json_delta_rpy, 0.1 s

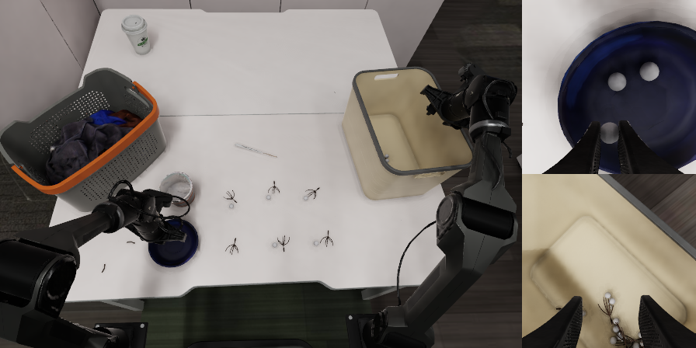R 494 -500 256, 46 -18 -87, -64 -75 -18, 39. L 250 231 48, -2 0 -100, -27 -96 0, 13. Camera -2 -2 866, 48 -5 -88, -3 -100 3

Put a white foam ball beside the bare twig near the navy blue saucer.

{"right": {"grip": 0.40}, "left": {"grip": 0.07}}
